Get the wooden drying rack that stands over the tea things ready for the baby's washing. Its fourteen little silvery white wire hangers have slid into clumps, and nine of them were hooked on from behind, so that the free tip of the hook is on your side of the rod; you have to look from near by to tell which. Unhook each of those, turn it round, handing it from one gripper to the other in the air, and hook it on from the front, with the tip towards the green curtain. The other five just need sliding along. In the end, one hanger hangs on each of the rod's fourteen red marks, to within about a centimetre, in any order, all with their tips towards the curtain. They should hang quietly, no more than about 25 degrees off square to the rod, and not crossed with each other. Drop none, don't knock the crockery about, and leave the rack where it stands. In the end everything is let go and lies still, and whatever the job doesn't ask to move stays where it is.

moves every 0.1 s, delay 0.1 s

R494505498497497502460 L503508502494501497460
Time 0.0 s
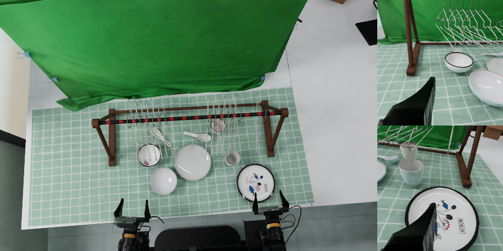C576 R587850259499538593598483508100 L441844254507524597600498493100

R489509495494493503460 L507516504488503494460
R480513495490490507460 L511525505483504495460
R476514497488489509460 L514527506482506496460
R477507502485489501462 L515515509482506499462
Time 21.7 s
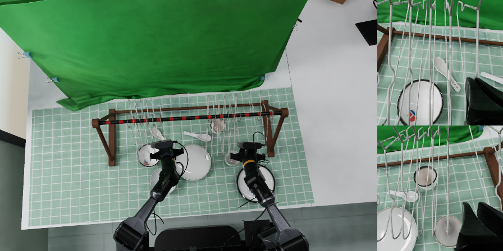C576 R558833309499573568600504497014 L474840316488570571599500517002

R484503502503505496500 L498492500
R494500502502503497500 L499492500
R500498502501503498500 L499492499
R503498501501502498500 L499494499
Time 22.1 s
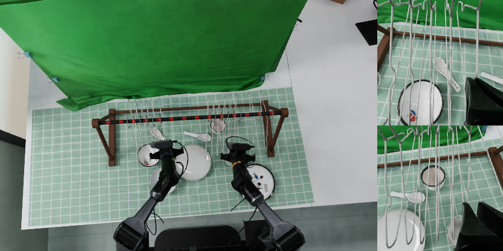C576 R551835310503571570600501494014 L474839317487570571598500517002

R504498501 L499495499
R504498500 L500497500
R504499500 L501498500
R503499500
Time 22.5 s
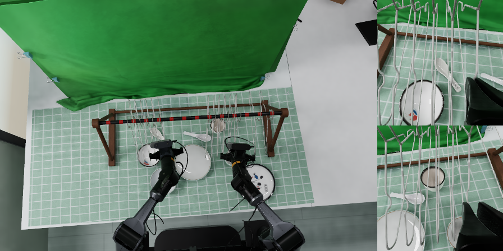C576 R552835310505571571600500494014 L474838316487569571598500518002

R502499500
hold
hold
hold
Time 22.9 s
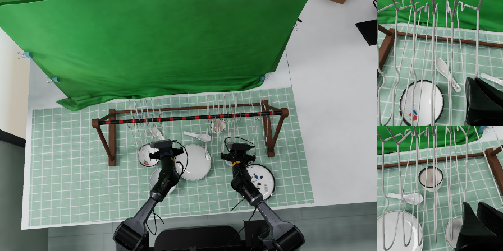C576 R552835310506570571600499493014 L474838316487569571598500518002

R500508509 L501495502499500501498
R501516517 L503490504497500502498
R500520521 L504487508494501504498
R500519522 L505490511491501507498
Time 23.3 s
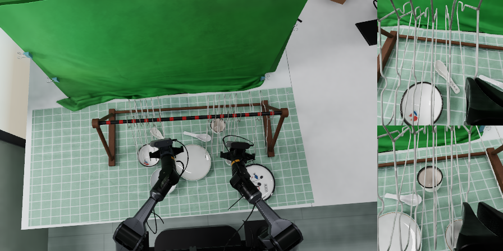C576 R553839313507571570600497493014 L474833318486570570598501518002

R499512516 L505502512489504512498
R499506511 L504511512487505516498
R499501507 L504520506489507519498
R499499505 L504525500491507520498
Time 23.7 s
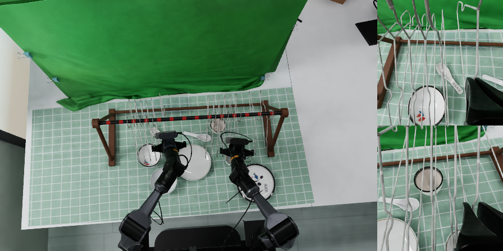C576 R553843317507571570600497493014 L475834322478575562598518513002

R499499503 L505526492494507518498
R500499502 L506523489497507517498
R500499502501499501486 L506520484500507514498
R500500502501499501486 L506518482501507511498
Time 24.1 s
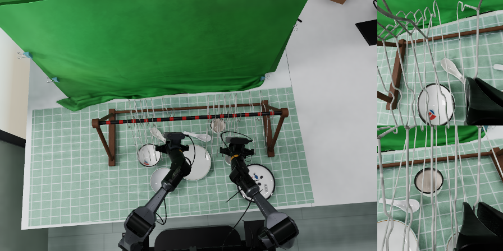C576 R553843318506571570600498493009 L477839319471574561594533505002

L506512479502506506498
L508505479503507502498
R502498499 L510499478503508497498
R505496499 L511497476502510494498
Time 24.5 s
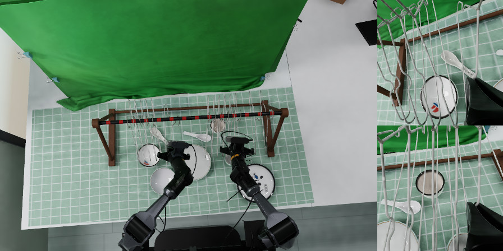C576 R553842318505570571600499494002 L478843310471572563592539498002

R515495499499496499498 L510493472501513491498
R523494499500491499498 L509490468500515489498
R523495499500490500498 L503484458500524491498
R518496499501490500498 L499478450500533494498
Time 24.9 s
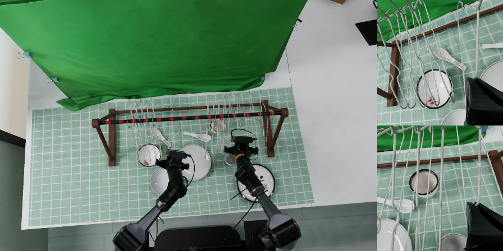C576 R559842318502571570600498499002 L479838300488573567594530484002

R509496499501493501498 L493473448505542500498
R503496499501496501498 L490471450510546505498
R499495499 L493473456516545509498
R498495499 L499475461520542511498
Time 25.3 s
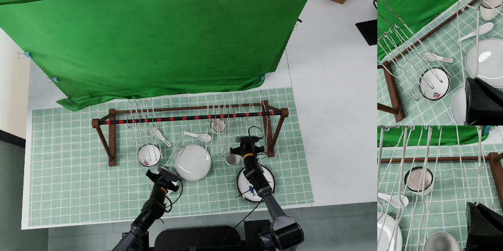C576 R562842318498571570600498505002 L476828284516569570580533449002

R498495499 L511483467517538508498
R498495499 L519489471513535505498
R498496499 L530499473506535502498
R499498500 L537506472502536501498
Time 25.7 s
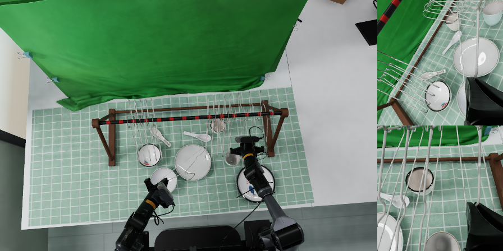C576 R562841318498571571600499505002 L479823271545561566544549425002

L538510476500534500498
L535514479499531500498
L526514486499523500498
L519513491498516499498
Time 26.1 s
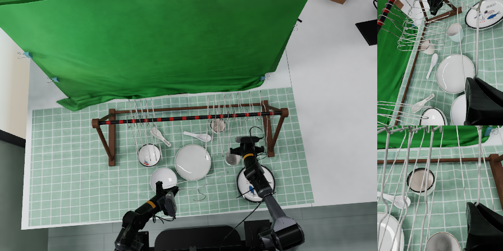C576 R562841318497571571600499505002 L489823264564559549517551416002

L510512496497508499498
L504509499497503499498
L501508500497500500498
L500508501497499500498
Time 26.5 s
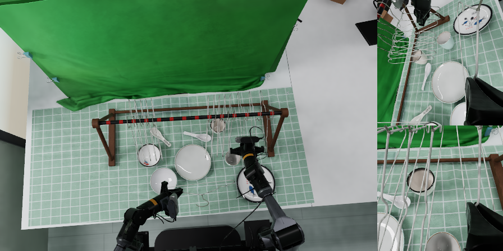C576 R562841318497571571600499505002 L493824262569559542508552415002

L501508501496499500498
L501508501496499500498
L500507500497499500498
L500505500
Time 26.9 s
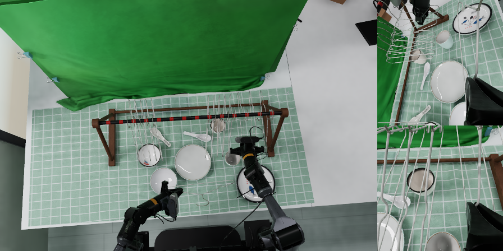C576 R562841318497571571600499505002 L493826263568560541508550414002

L500502500
hold
hold
hold
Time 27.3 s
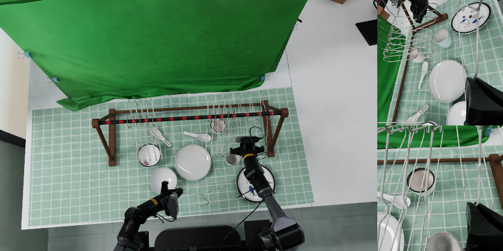C576 R562841318497571571600499505002 L493827262568561541508549413002

R499504499
R499507499
R499506500
R499504500
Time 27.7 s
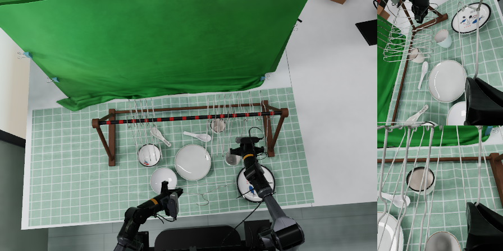C576 R562842318497571571600499505002 L493827262568561541508549413002

R499503501
R499503500
R498502500500500500514
R499502500500500500513
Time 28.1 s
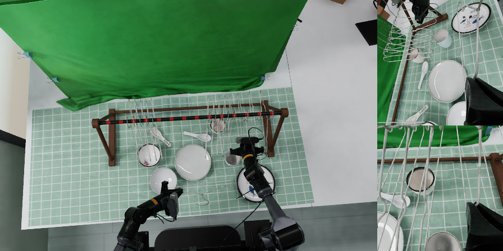C576 R562842318497570571600499505004 L493827262568561541508549413002

R499497495500500500509
R500493489
R498481484502501504500
R497470480504501508500
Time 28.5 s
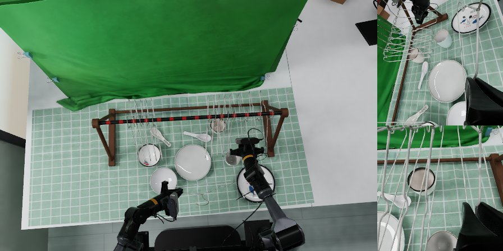C576 R561841317496569572600500505014 L493827262568561541508549413002

R492460471505496508500
R488455463506490507500
R482463451503477497500
R478473444501467488500
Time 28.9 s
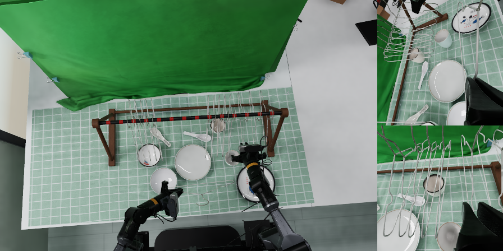C576 R558825307484562577599507515014 L493827262568560541508549413002

R475485440500458480512
R474492440500453477512
R474497441502450477506
R474498443504449479500
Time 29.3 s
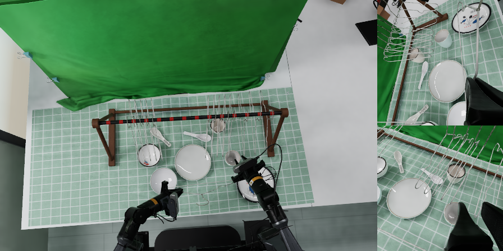C576 R551820291466566567584489554025 L493827262568560541508549413002

R475497446508449483500
R476497448511448486500
R476500452514448488500
R475503455517449490500
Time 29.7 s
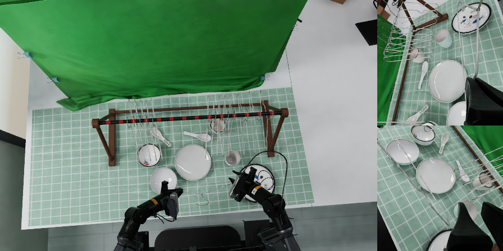C576 R544819275447570548538469587026 L493827262568560541508549413002

R479504465515459493500
R483503474513468496500
R490501484507482499500
R494500490503490500500
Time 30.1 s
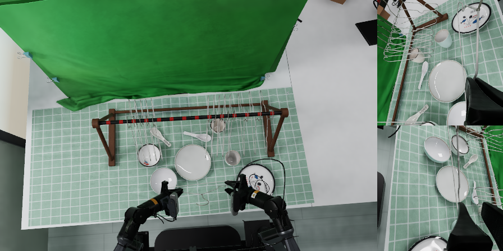C576 R538821266435568533493451587026 L493827262568560541508549413002

R497500493500496501500
R498499494499498501500
R498499494498498502500
R497499495498498502500
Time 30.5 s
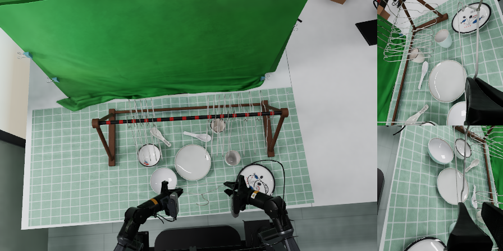C576 R538821265434568533491450586026 L493827262568560541508549413002

R498499495
R499500497
hold
hold
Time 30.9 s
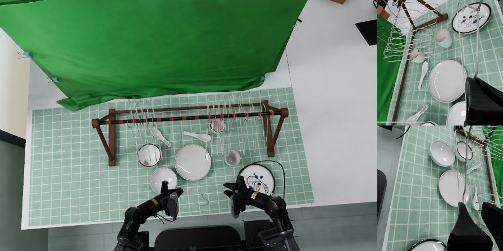C576 R538821264433567531491451587026 L493827262568560541508549413002

hold
hold
R492509503
R485517506
R481520510500501501500
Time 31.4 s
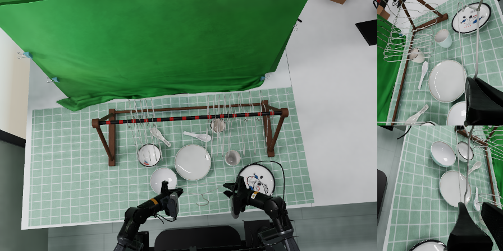C576 R536822263432567530490451586026 L493827262568560541508549413002

R480519513
R485514512
R490510509
R495504506
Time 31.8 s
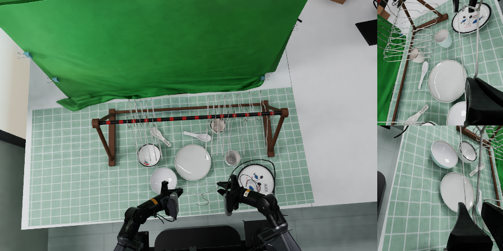C576 R531828266432567530490451587026 L493827262568560541508549413002

R497503505
R498502504
R498502504
R498502504501501500474
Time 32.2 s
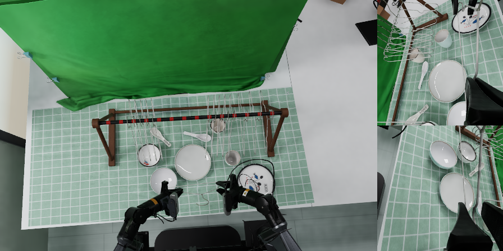C576 R531828266432567530491451587026 L493827262568560541508549413002

R498502504501501500474
R498502503500501500488
R499501502
hold
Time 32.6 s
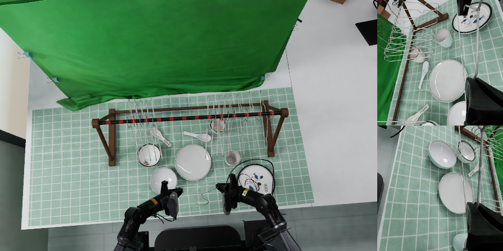C576 R530828267432567531491451587002 L492827263568560541509549413002

hold
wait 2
L500500499500500500525
L500500499500500500525
L500499499500500500516
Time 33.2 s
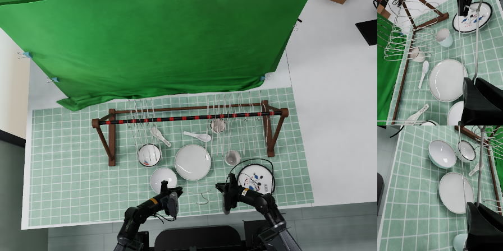C576 R530829267433567531492452587002 L492827263568561541509549413024

R500498500
R501498500 L495495496
R500498500 L490491493
R500498500 L481485488499500500500
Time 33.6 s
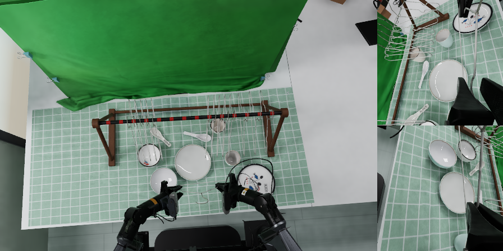C576 R530829267433567531492452587002 L492826263568560542510549413025

L473482485499499501500
L467488495494491503500
L464496507490482504500
R501499502498504499498 L457507526484468503500
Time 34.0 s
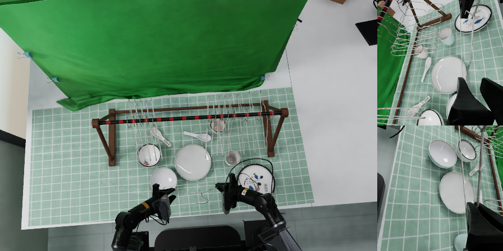C576 R530829267433567531492452587002 L483820261564562545518545413025

R502500505494508499498 L451515539481458502500
R502501513485520500498 L448519548481450499489
R502503519477530501498 L447521554483446497489
R496504525471540503498 L449520555487445493495
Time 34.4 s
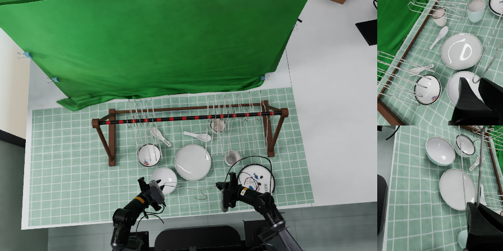C576 R531829270438572533506463593002 L467824274538573557561527425015

R492503529469546505498 L451518554491445491500
R484501533471550508498 L454517554496446489500
R478500536473553509498 L456515554500447487500
R471500542477554510498 L461513551504452487500
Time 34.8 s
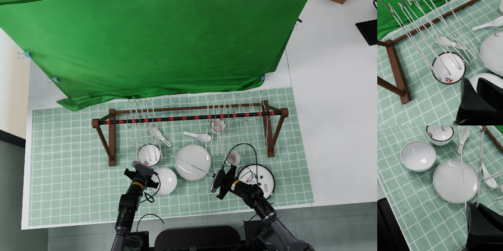C576 R525829280452579538555494583002 L452832292508577564596512474015

R467500549481555511498 L466511547507457487500
R472504554490548507498 L476507535508470491500
R478507556497542503498 L484503526507480494500
R487510549502531499498 L492500515505491498500
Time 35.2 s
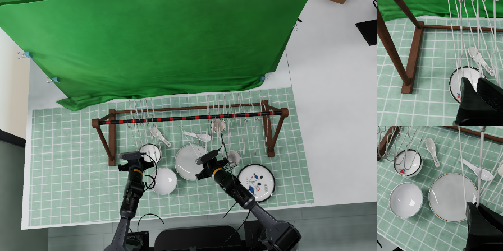C576 R514829297468582548591511541002 L443835304490573567599499516015

R492510542504524497498 L496499509503497500500
R496511533505518495498 L499499505
R498511528505515495498 L499499503
R499513524505513495498 L499499503
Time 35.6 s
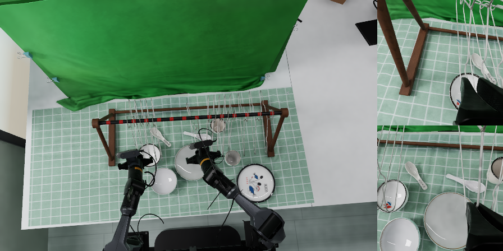C576 R511833308482580557597507521002 L442835305488572568598497519015

R500514521505512495498 L499499503
R500514517505511495498 L499499503
R501513514505509496498
R502508509504506497498
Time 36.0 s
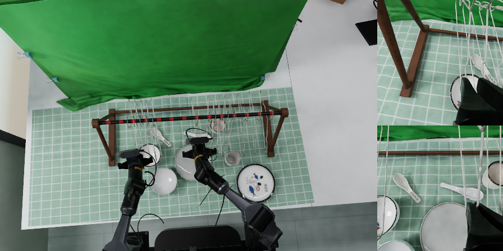C576 R509839314493577563600501509002 L442835306488571569598499519015

R503503505502504498498
R503500503
R503499502
R503500502
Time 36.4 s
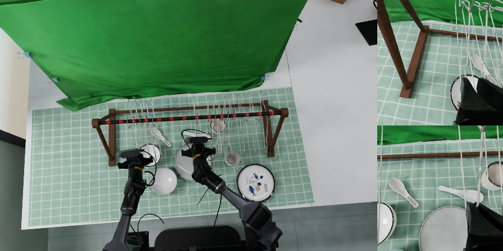C576 R509839315495576564600501507002 L442835306488571569598499518015

R503500501
R503500501
R502500501
hold
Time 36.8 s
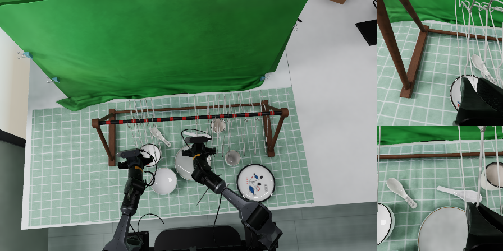C576 R510839315497576564600500506002 L442835306488571569598499518015

hold
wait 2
R499506500 L499508508
R498511499 L497516516
R498510499 L497520520
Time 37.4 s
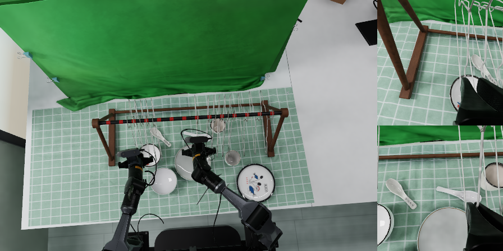C576 R510840316497576565600499505002 L443837308488572569599499517015

R498508499 L495519520
R498505499 L496512514
R498503499 L496507509
R498503499500499500514 L497502504
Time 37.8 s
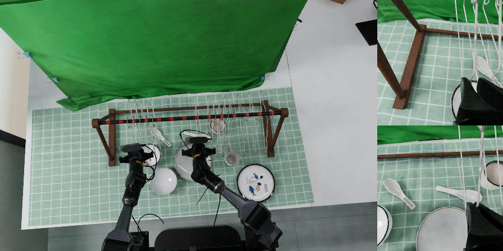C576 R510841316498576565600499504002 L442843313489572569599500517015

R498502499500499500513 L498500502
R499496493500499500509 L498500501
R500489487 L498500501
R504475483502501503500 L498500501500498499485
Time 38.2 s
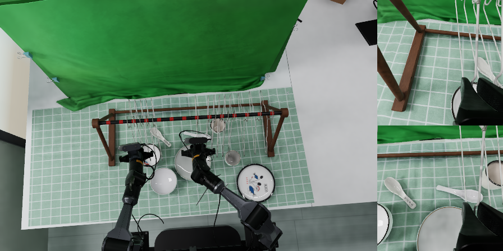C576 R509841314497576565600499506014 L442843314489572569599500517015

R509463480504503506500 L498500500500498499485
R523464483505505506500 L498500500
R534470487505506505500
R556487495504507501500 L497498499
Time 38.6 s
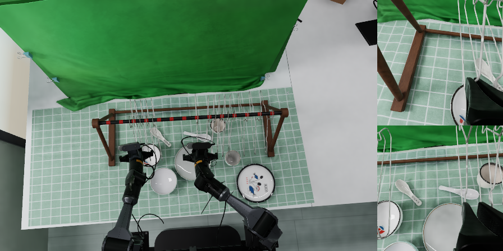C576 R513830308494572569600505504014 L442843314488571569598499518002

R572498502504508499500 L496495499
R576507508504507497500 L490494498500503500498
R572510510504506496500 L486493498500505500498
R552508508503504497500 L482494497501509500498
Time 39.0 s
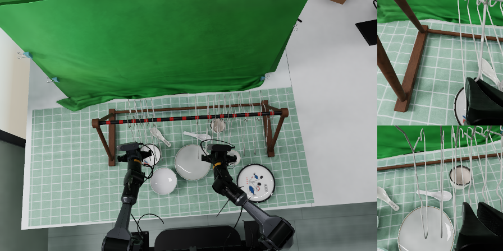C576 R534831309501570571600502497014 L439843314488572568598499517002

R536505506502503498500 L482494498502511500498
R519500504 L487495498502510500498
R509498502 L492496498502508500498
R504497501 L497496499502505500498
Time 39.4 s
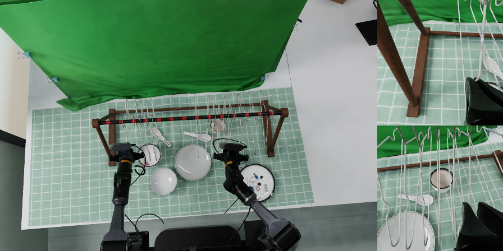C576 R545834310505569572600500494014 L433842313495573569600499508002

R503497500 L500496499502503500498
R503497500 L502496499
R503497500 L502496499
R503498500 L501496500
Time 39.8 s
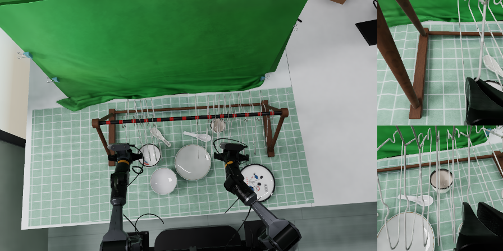C576 R545833311504569572600500494014 L432842313497573569600499505002

R503499500 L501496500
L501497500
L501498499
hold
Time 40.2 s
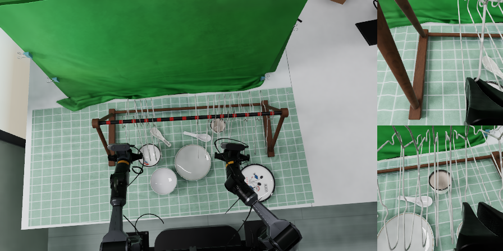C576 R546833311505569573600501493014 L432841313498572570600499505002

hold
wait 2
R500508508 L500504501
R500516517 L500509502500500499498
R500521522 L500508501
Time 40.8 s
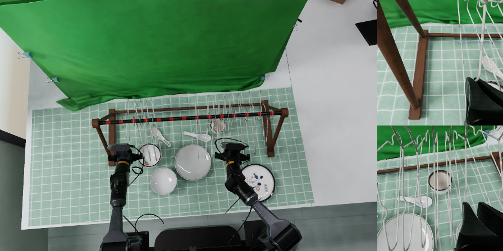C576 R546834312505568573600500493014 L432842313498571570600499504002

R499523522 L499507501
R498516517 L499506501
R498509512 L499505501
R497503507 L500505500498500499514
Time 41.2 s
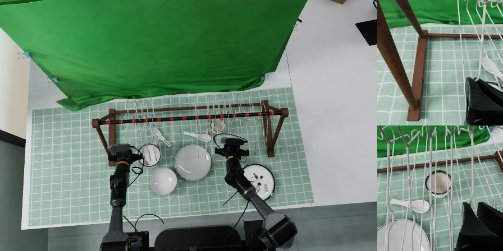C576 R547840317505569572600499494014 L432842313498570571600498504002

R497500505 L500505500498500499513
R497500504 L500498494498500500509
R497500504 L500491488
R497500504501500501486 L499476481502504507500
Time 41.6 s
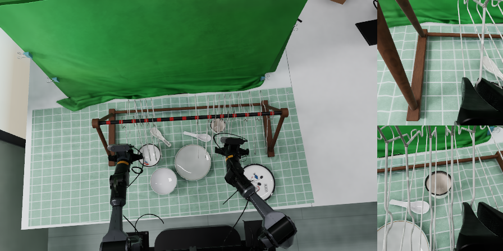C576 R547841318505569572600500494014 L432842313499571570600497504014

R498501503501500501486 L497464476506508514500
R499500502 L503460469507516522500
L511461464505523527500
R500497500 L534472455501534528500
